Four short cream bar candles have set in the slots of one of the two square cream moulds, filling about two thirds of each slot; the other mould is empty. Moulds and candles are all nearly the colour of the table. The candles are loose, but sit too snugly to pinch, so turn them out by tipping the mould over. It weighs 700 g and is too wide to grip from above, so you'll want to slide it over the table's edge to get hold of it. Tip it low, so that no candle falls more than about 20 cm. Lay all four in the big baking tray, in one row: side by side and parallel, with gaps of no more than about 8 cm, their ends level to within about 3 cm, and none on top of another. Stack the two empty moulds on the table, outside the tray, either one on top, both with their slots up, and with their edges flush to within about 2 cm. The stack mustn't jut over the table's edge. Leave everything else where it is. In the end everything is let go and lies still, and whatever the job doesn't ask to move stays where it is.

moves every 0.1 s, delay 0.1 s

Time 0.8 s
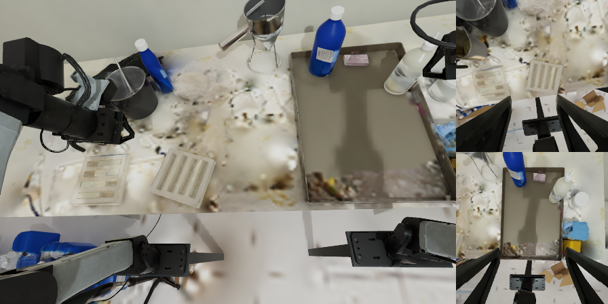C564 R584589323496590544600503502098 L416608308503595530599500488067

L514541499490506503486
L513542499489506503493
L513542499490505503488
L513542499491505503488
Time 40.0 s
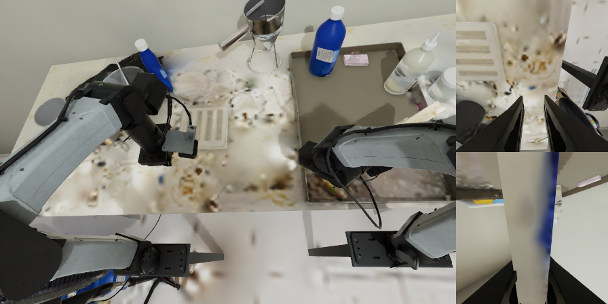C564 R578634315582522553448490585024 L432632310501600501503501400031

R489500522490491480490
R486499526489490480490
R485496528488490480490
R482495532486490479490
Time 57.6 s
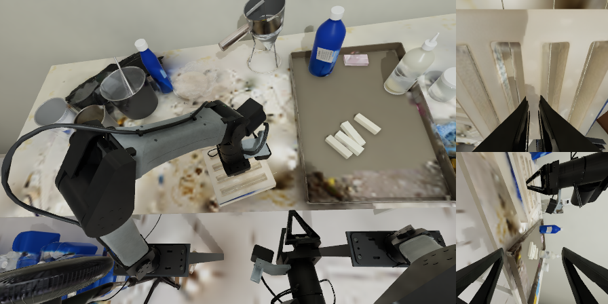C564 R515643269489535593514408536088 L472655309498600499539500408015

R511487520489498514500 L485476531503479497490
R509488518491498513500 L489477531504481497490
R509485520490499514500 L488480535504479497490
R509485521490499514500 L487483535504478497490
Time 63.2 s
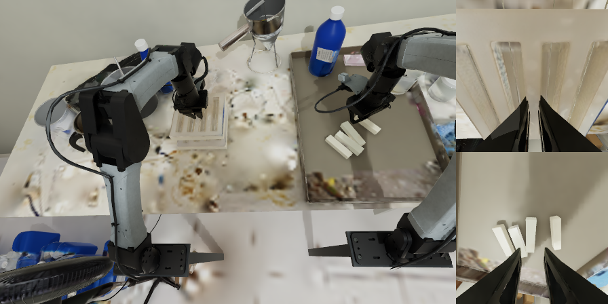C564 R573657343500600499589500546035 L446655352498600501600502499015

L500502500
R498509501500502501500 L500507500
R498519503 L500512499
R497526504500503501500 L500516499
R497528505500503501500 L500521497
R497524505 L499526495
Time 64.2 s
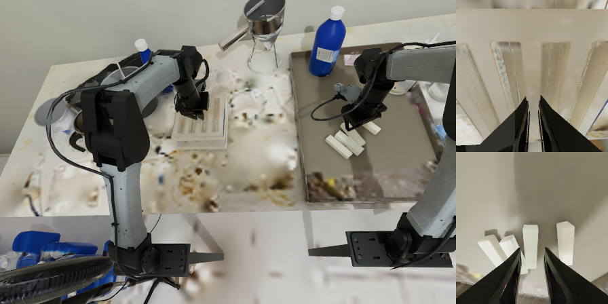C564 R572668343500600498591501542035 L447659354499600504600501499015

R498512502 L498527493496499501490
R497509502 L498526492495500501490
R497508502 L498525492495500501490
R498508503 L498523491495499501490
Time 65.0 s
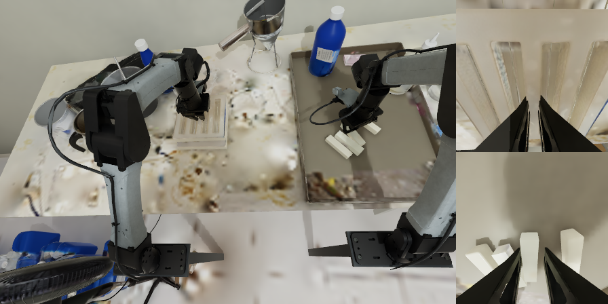C564 R572673343500600498591501542035 L447662353499600503600501498015

R498502502 L498513493496499501490
R498502502 L499505497
R498502501
R497502501
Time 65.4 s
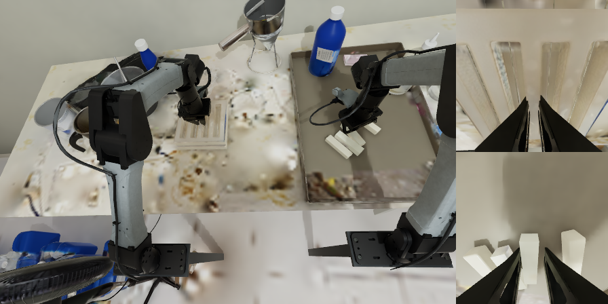C564 R572674343500600498591500542035 L446665352498600500600502498015

R498501501
R498500501
R498500501
R498499501
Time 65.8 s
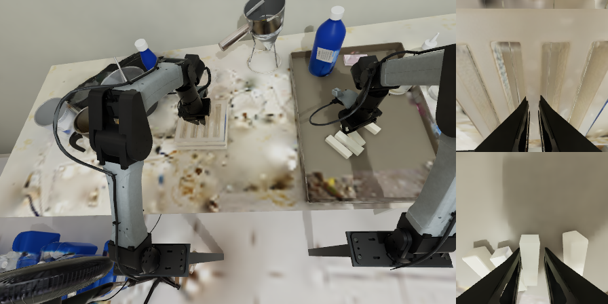C564 R572674343500600498591501542035 L446665352498600500600502498015

hold
hold
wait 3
R500499501500500500464 L500501500500500500518
R500499501500500500464 L500501500500500500518
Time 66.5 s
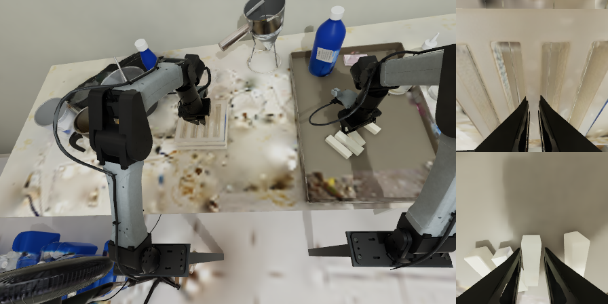C564 R572674343499600498591502542021 L446665352498600500600502499016

R500499501500500499479 L500501500500500500515
R500499501500500499479
R500499501500500500479
hold
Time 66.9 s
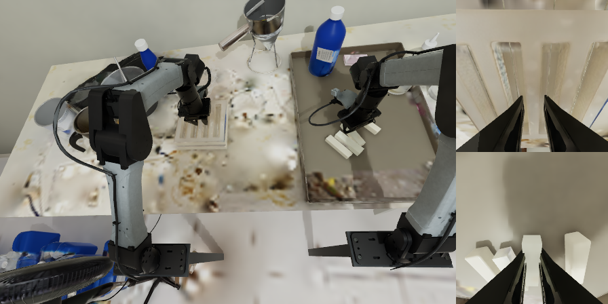C564 R571674343499600498590501543021 L446665352498600501600502499031

R501493500500499500490 L500493499
R501487499500497500490 L500485499
R503488499500491500490 L500471499
R505490500501486500490 L499459496
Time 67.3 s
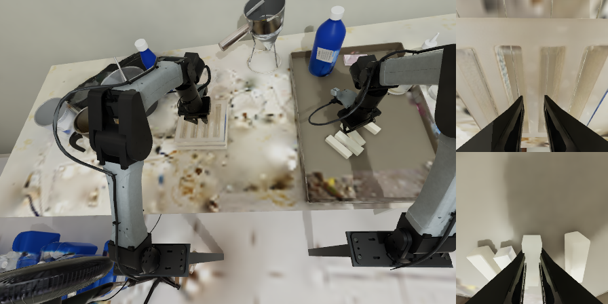C564 R571674343499600497590502544021 L447663354499600502600501499031

R505490501502486500490 L498462493
R505491502502487500490 L497457486
R505491502502487500490 L497453479
R506491502502489500490 L497452478
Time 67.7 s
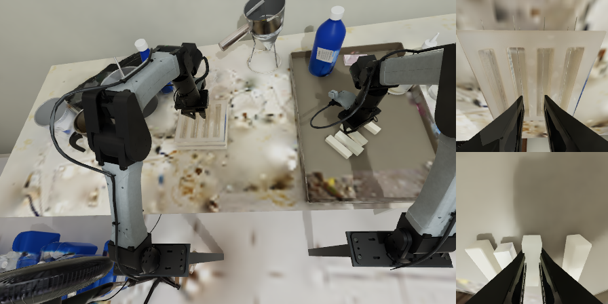C564 R572673343499600496583503555021 L446654352498600500600502499031

R506494503503491500490 L497453477
R506496503503494500490 L497461477
R505498503503496500490 L498470476
R504499502502497500490 L498478476
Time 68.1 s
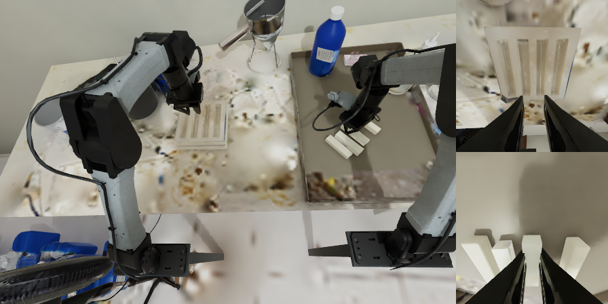C564 R573674343500600497579502561021 L446642348499600503600501499031

R504500501502498500490 L498483478
R504500500 L498487483
R504500500 L498487485
R504500499 L499487485
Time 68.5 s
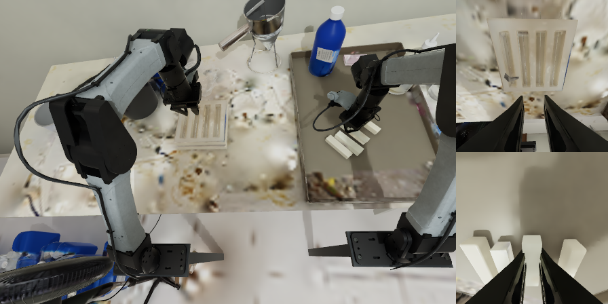C564 R573674344499600498579502562021 L446639345499600502600501499031

R504500498 L499486484
R503500498 L499485484
R502500498 L498484484
L498487486
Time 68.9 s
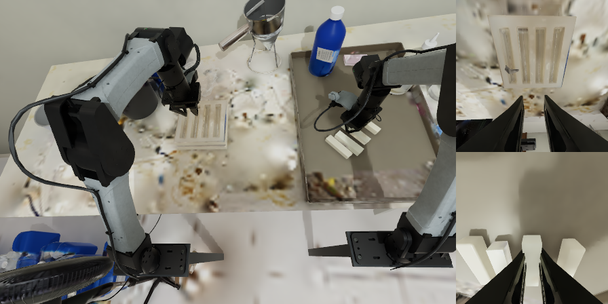C564 R574674343499600498578502562021 L446637343499600502600501499031

L498490487
R500498500 L499492489
R500498500 L499493490
R500498500 L499493490
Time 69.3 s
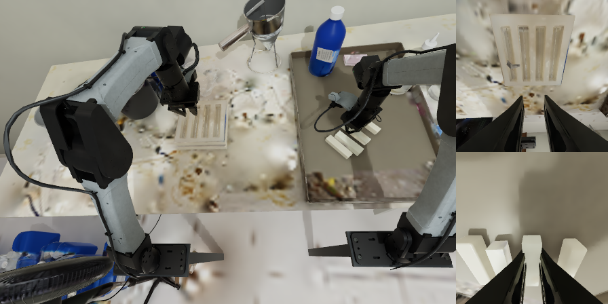C564 R574674343499600498578502562021 L446636343499600501600501499031

R500498500 L499493490
R500498500 L499494492
L499495495
R500498501 L500498498
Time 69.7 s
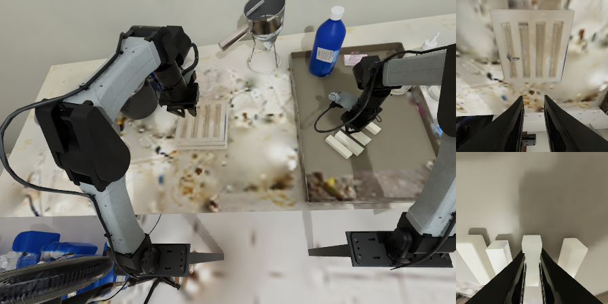C564 R574674343499600498578502562021 L446634341499600501600501499031

R500498501
R500498501
hold
hold
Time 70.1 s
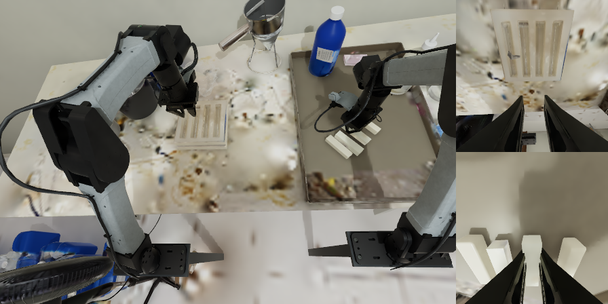C564 R574674343499600498578501562021 L445634340498600501600502499031

hold
hold
R500500500500500500517
R500500500500500500517
R500500500500500500515
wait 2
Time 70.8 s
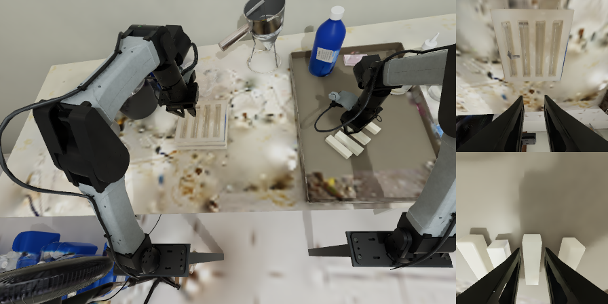C564 R574674343499600498578501562036 L446634340498600501600502499031

hold
R500490500
R500479500
R502459498
R504443498
R510436489
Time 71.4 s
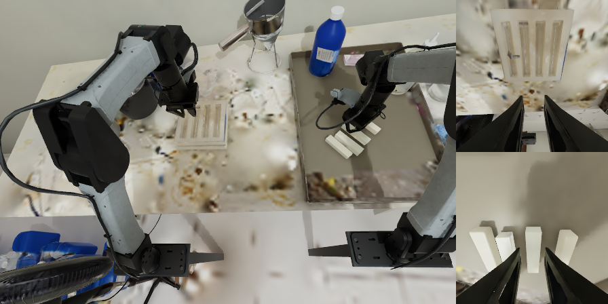C564 R574664343499600499578501562036 L446634340498600501600502499031

R515437478
R515452472496499500500
R513465474495498500500
R506483484495497500500
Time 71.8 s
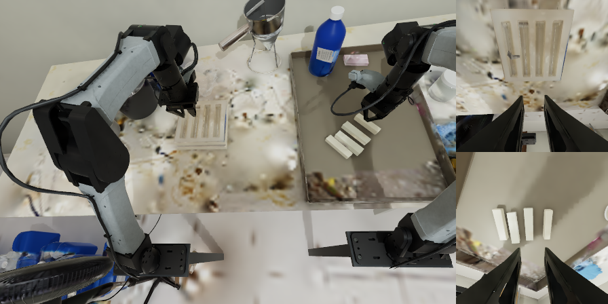C564 R579646338500600502579499561036 L446634340498600501600502499031

R502493491496497500500
R500498497498498500500
hold
R500498503
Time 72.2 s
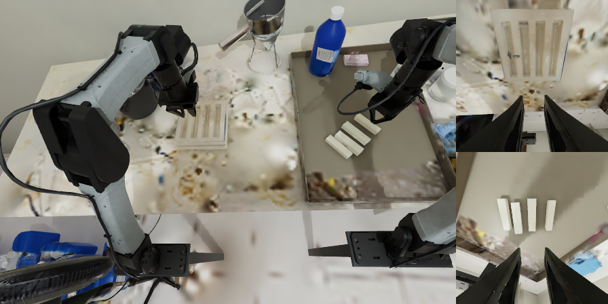C564 R580644335499600498579502562036 L446634340498600501600502499031

R500499503
R500499503
R500499503
hold
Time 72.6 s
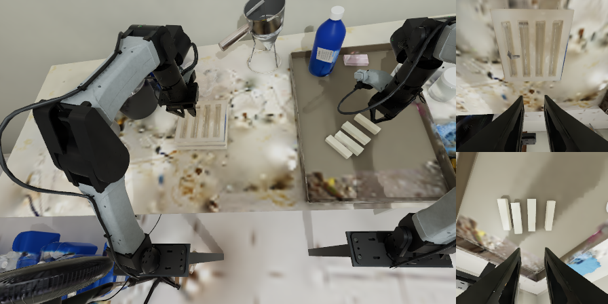C564 R580644335499600499578501562036 L446634340498600501600502499031

hold
hold
R499502499
R500502499
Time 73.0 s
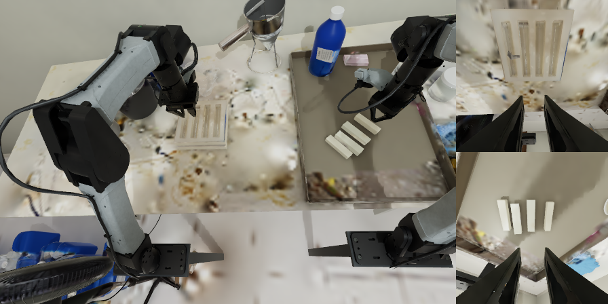C564 R580643336499600499578501562036 L446634340498600501600502499031

R500502499
R500502499
R500502499
R500502499
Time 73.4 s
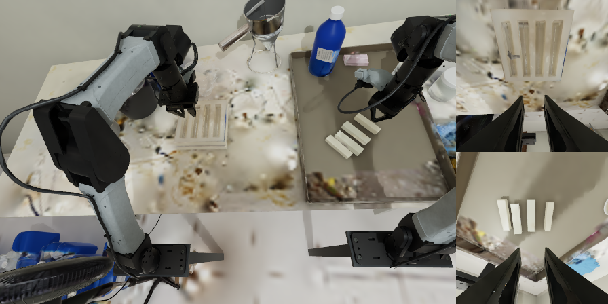C564 R580643336499600499578501562036 L446634340498600501600502499031

R500502499
R500502499
R500502499
R500502499
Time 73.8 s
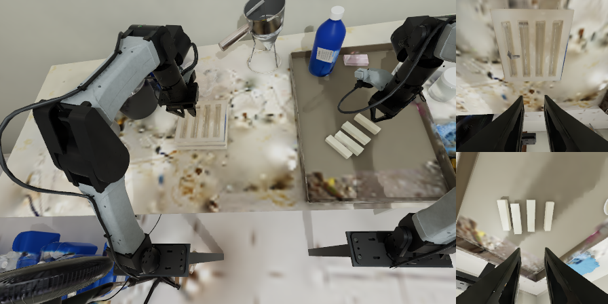C564 R580643336500600499578501562036 L446634340498600501600502499031

R500502499
R500502499
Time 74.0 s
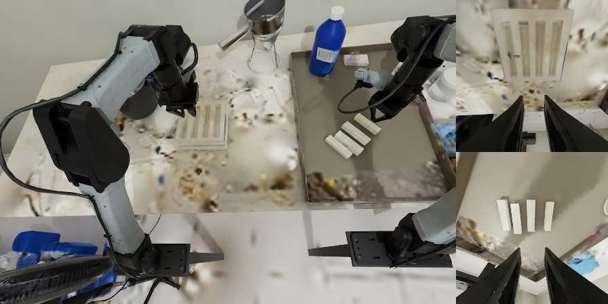C564 R580643336500600499578501562036 L446634340498600501600502499031

done
